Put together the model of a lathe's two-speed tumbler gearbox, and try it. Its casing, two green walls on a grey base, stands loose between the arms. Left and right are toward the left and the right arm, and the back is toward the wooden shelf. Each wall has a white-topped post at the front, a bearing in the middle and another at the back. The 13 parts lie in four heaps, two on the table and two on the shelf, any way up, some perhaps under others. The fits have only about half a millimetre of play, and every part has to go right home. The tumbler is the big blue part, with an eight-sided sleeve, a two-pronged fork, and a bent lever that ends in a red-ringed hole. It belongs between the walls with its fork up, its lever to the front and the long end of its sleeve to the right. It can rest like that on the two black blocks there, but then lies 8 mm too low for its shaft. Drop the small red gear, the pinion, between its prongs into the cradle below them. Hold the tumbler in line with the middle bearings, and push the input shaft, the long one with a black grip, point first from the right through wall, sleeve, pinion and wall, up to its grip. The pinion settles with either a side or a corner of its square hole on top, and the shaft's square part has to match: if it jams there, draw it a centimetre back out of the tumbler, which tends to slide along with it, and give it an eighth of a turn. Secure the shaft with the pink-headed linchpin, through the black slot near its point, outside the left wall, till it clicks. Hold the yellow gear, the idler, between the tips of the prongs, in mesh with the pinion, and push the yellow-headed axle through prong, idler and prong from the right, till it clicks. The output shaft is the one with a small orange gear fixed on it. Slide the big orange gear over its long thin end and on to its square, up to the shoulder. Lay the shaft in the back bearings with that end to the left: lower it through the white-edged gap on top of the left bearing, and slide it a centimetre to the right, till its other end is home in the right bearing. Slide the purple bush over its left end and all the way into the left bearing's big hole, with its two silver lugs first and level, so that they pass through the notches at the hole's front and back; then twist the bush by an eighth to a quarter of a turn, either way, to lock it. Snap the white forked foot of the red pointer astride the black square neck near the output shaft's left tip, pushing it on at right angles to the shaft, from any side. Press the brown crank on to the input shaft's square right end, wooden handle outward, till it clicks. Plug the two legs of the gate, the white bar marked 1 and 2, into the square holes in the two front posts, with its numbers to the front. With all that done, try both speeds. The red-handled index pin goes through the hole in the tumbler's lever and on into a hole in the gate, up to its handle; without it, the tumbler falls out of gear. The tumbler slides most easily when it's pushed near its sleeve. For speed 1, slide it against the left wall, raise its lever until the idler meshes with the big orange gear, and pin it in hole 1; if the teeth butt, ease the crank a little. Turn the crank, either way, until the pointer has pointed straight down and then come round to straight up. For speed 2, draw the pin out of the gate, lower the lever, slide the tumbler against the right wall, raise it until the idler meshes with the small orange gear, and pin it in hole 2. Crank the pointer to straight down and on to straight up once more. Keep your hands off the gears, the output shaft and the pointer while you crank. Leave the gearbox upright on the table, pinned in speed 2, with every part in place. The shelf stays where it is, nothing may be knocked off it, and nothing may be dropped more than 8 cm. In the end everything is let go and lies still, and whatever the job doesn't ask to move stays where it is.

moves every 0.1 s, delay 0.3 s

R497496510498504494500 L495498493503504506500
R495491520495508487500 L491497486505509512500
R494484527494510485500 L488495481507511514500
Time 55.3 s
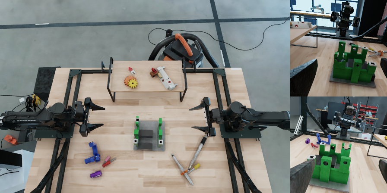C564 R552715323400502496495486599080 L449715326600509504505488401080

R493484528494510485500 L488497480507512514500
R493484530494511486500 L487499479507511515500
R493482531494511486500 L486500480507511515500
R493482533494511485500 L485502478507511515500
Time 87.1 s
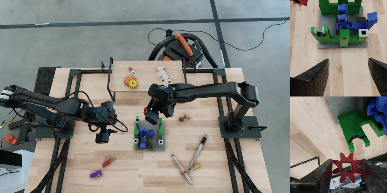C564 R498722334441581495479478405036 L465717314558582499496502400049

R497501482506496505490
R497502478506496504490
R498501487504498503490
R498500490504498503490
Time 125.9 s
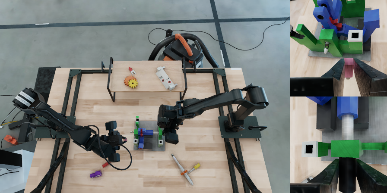C564 R521741311459588474504530595020 L475735303572565525511525404011

L505496504506505493490
L506495504506506492490
L506496504507507492490
L504497503504504495490
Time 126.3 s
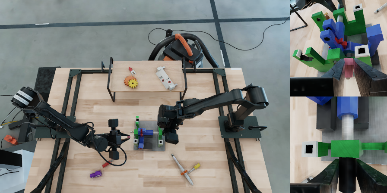C564 R521741311459588474504530595020 L479733306582552523505534406011

L503498502503503496490
L503498502504504495490
L503499503505505495490
L503498503505505495490
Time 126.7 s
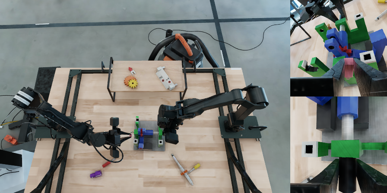C564 R521741311459588474504530595020 L481731307588543520501540408011

L503497502504504495490
L502499501503502497490
hold
hold
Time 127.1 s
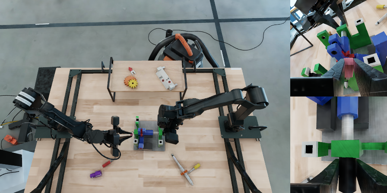C564 R521741311459588474504530595020 L482730308593534516498546411011

hold
hold
hold
hold
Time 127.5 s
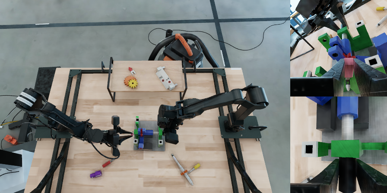C564 R521741311459588474504530595020 L483730308593533516498547412011

hold
L499502501499500501490
L499504502
L499503502
L500503502
L500504502
L500504502
L500505503
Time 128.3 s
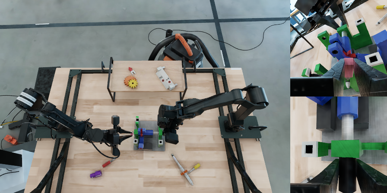C564 R521741311459588474504530595020 L482731309593534516498546411011

L500506503
L500507503
L500500500500500500490
L500500500
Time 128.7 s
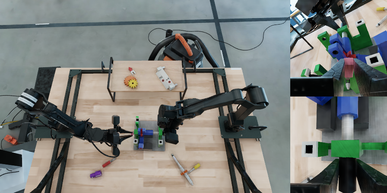C564 R521741311459588474504530595020 L483731309593532515498545411012

hold
L499503501
L499503501
L498499500
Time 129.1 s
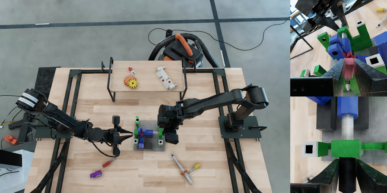C564 R521741311459588474504530595020 L483731309593532515498545411012

L497496498501500503490
L498497498
L500498500
hold
hold
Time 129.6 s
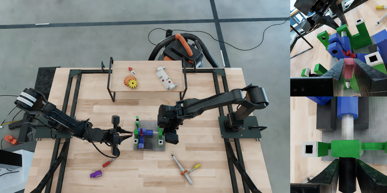C564 R521741311459588474504530595020 L482731309592535515497546411012

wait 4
L500500500500500498490
L500500501500500497490
L500502501
L500504502
L500505503
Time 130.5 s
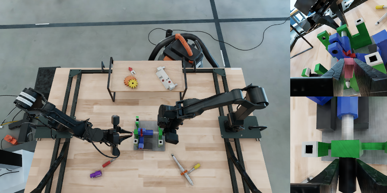C564 R521741311459588474504530595020 L482730309593533515498545411012

L500505502
L500506503
L500507503
L500500500500500500490
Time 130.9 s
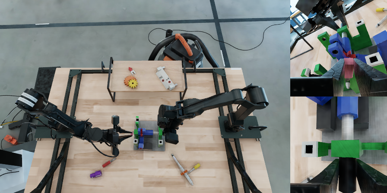C564 R521741311459588474504530595020 L482731309594532514498545411012

L500500500
hold
L499503501
L499502501
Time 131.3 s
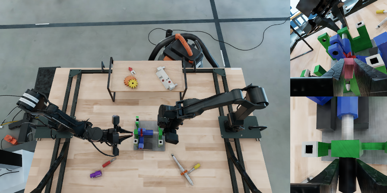C564 R521741311459588474504530595020 L483731309594531514499545411012

L498496498500503502490
L496490495500506503490
L498492495500511505490
L500497498501516507490
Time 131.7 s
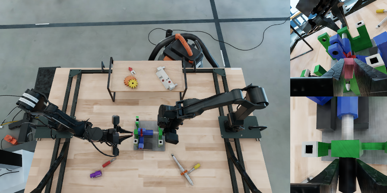C564 R521741311459588474504530595020 L482731309594532513497545411012

L502499499501518508490
L501499498501519508490
L501499498501518508490
L501499499501518508490
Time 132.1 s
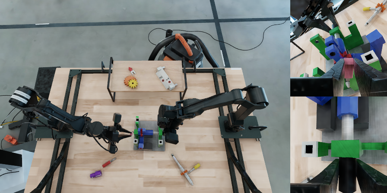C564 R521741311459588474504530595020 L482730308591542496476544413012

L501498499501518508490
L501499499501519508490
L501500499501519509490
L501500499500518509490
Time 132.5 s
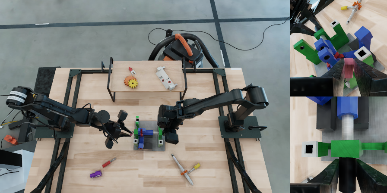C564 R521741311459588474504530595020 L482730308581553475451540422012

L501499500500517508490
L501499500501518508490
L501499499501518508490
L500499500501518508490
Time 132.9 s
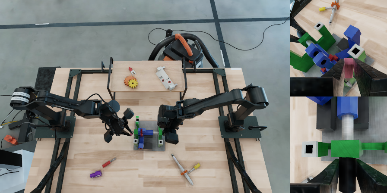C564 R521741311459588474504530595020 L481731307568561459431532435012

L500499500500518508490
L501499500500518508490
L501500500501518508490
L501500500501518508490
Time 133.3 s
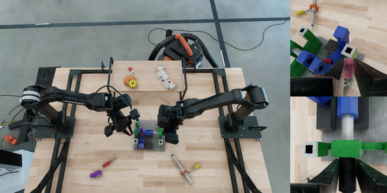C564 R521741311459588474504530595020 L481731307545569443412522457012

L501500500501518508490
L500499500500518508490
L500499500501518508490
L500499500501518508490
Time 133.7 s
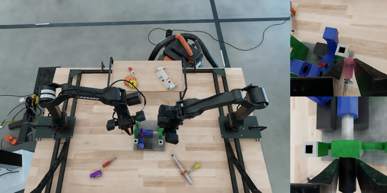C564 R521741311459588474504530595020 L481731307524573436403512478012

L501499500500511505490
L500500500500503502490
hold
hold
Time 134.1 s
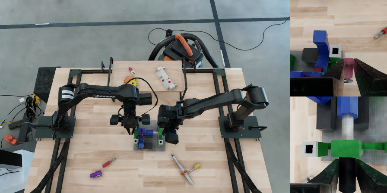C564 R521741311459588474504530595020 L480731307497574433400500504012

hold
hold
hold
hold
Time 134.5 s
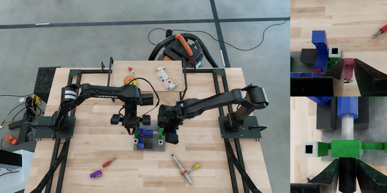C564 R521741311459588474504530595020 L480731307499574433400500502012

L501501500501502500490
L502501500502503500490
L501503501
L501504502
L501505502
L500504502
L499505503
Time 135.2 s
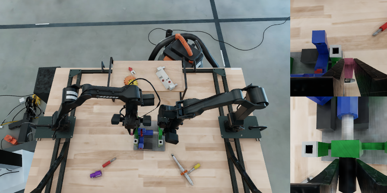C564 R521741311459588474504530595020 L481731307497575434400500505012

L500505503
L500505504
L500504503
L500505503
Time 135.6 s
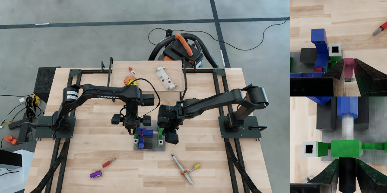C564 R521741311459588474504530595020 L481733307497575434400501505012

L500506504
L500506504
L500504503
L500502502
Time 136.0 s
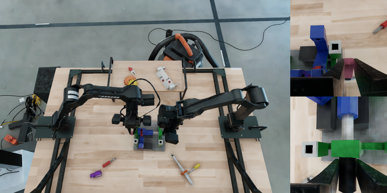C564 R521741311459588474504530595020 L481734308497575434400500505012

hold
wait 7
R500500499500500500514 L500501501500500500514
R500500500500500500513 L500501501500500500510
R499500500500500500510 L499501500500500500508
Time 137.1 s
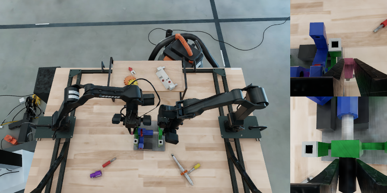C564 R521741311459588474504530595020 L481735309497575434400500505012

R501502500 L500500499
R506492504 L500490506
R511483506 L501481515
R520481500501496503500 L500481519500494501500
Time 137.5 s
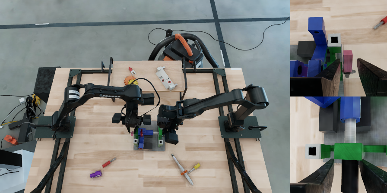C564 R520740311458587474503530595031 L481736310497576435400500504021

R527484490503492506500 L498485520501488502500
R521491491503493504500 L499492513501491502500
R520498488503494505500 L499495509500491501500
R525503483503492507500 L498496508500489501500
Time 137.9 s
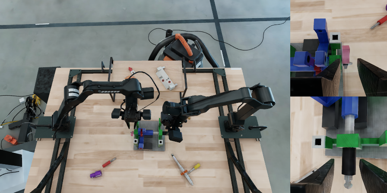C564 R527733310456586473497529596031 L481729316501576434400499497021

R529505478503490507500 L497497510500487501500
R528507480503491506500 L498496511501487501500
R529509479504492507500 L498496511501487501500
R530510478504491507500 L498496511500486502500
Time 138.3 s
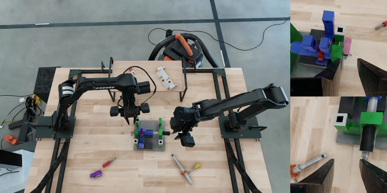C564 R535733305452583471486525596031 L481727320508576436401498485021

R519506487502495504500 L499498507500491501500
R518508488502495504500 L499498507500492501540
R523511484503494505500 L498496509501490501540
R529514479503492506500 L497496512501488501540
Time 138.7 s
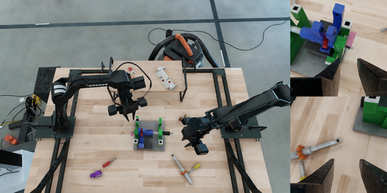C564 R545735297448580469472518594031 L480726324518577439406496467021

R518508487502495504500 L498498508500492501526
R517510488502495504500 L498498507500492501514
R521512484502493506500 L498496510501489501505
R528517480503491507500 L498495512501487501500
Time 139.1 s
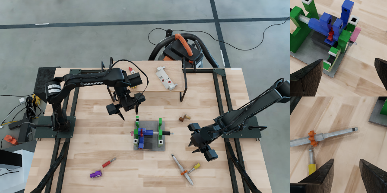C564 R554739290445577467463513592031 L479725328524578443411495455070

R518512488502495504500 L499497508500492501500
R516513489503495504500 L498497508500492501500
R519517486503493506500 L498496511500489501500
R525521482504491508500 L497495514500487501500
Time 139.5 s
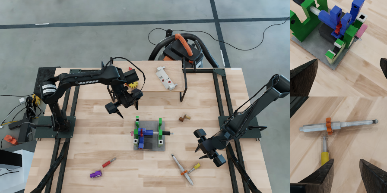C564 R562743284443574464453507588031 L479723332531579448418494443079

R516514490502495504500 L497495517501484502500
R505504497 L496494519501481502500
L495493521501480502500
L495493521501480502500
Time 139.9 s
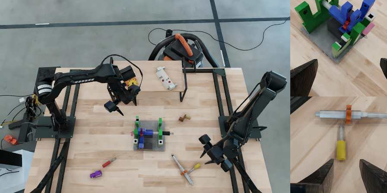C564 R570750278440570461444498583031 L478721337538580454429494430079

L496492520501480502500
L496493521501480502500
L496493521500480502500
L495493521501480502500
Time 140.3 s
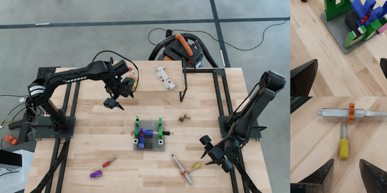C564 R570750278440570460444499583031 L476719345546582466449494414079

L495492520501480502500
L496493520501480502500
L496494520501480502500
L496493521501480501500
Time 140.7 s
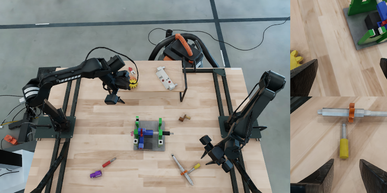C564 R570750278441570461444499583031 L475715354550585483478494403079

L496492520501480501500
L495492519501480502500
L496492519501480502500
L496493518501481501500
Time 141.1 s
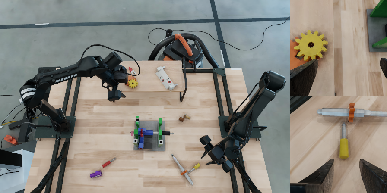C564 R570750278441570461444499583031 L473713362551586497502496400079

L498496511501488501500
L498497509500489501500
L498497509500489501500
L498497509500488501500
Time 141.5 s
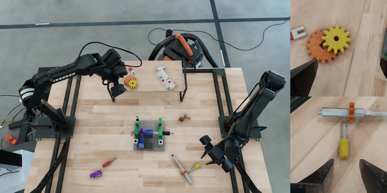C564 R570750278441570461444499583031 L471711369547587512528498404079

L499498506500492500500
L498499505500494501500
L498498505500494501500
L499497505501494500500
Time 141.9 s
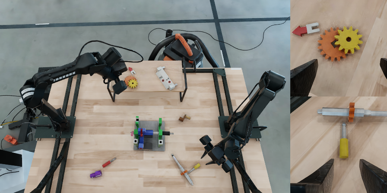C564 R570750278441570461444499583031 L471709373543588519542499409079

L499499505501494500500
L499499505500494501500
L499498505500494501500
L500499502500496500500
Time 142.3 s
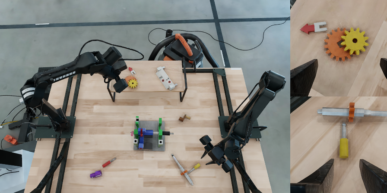C564 R570750278441570461444499583031 L470709375541588524549501413079

hold
hold
hold
hold
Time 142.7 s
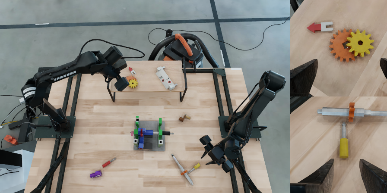C564 R570750278441570461444499583031 L470708376539588526554501416079

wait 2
R492510494 L513506494503506500485
R485519488500501501500 L525511489507513499485
R488516490 L521511489505511500490
R491511492 L508505496502505500500
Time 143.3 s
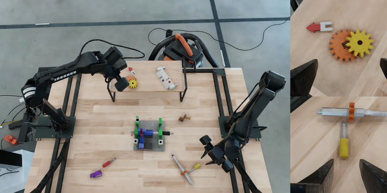C564 R569751278440570461444499583031 L471709375539588526553501415074

R491511494
R492508494
R495505496
R498504498501500499475
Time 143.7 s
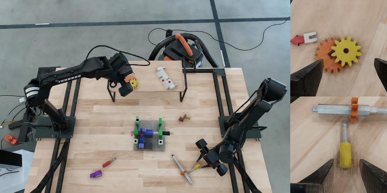C564 R565757275440570462445498583031 L477711373543587526543506410064

R498501499500500500475
R499500499500500500485
R500500500500500500493
R500500500500500500493
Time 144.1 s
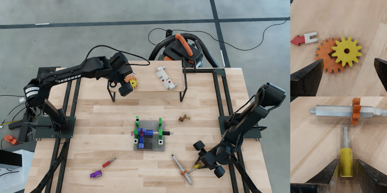C564 R563759273440570462445498583015 L477711373543587526543506410064

R500500500500500500493
R501493500
R501487500
R500487500
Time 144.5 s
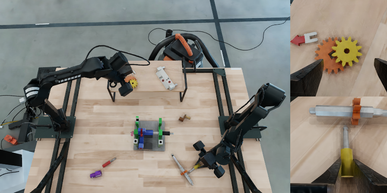C564 R563759273440570462445498583015 L477711373543587526543506410064

R499490500
R499491500
R500492500
R500493500
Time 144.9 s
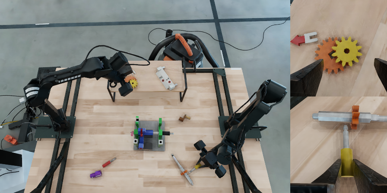C564 R563754273440570462445498583014 L477711373543587526543506410064

R500494500
R500495500
R499494499
R499495500
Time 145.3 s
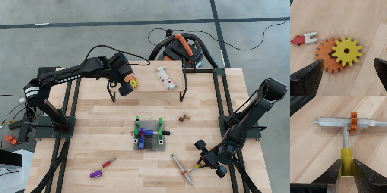C564 R563752273440570462445498583014 L477711373543587526543506410064

R500497500
hold
hold
hold
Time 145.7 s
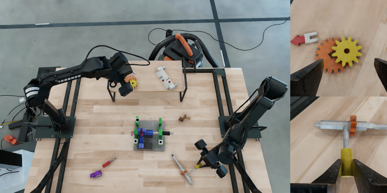C564 R563750273440570462445498583014 L477711373543587526543506410064

R489491508500504500490 L504508503500500500509
R480482515500508500490 L508517505500500500509
R475478519500510501490 L511522506500500500506
R485487512500506501490 L506514504
R484489513499506500490 L504509503
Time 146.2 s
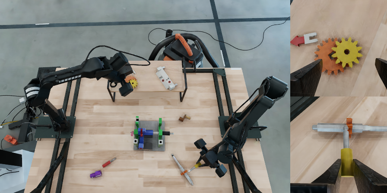C564 R561748275439570464448498585015 L477713373543586526543506410069

R479486517500507500490 L504509503
R473481520500509501490 L505510503
R484489512500505501490 L503506502
R483491513500505500490 L502505501
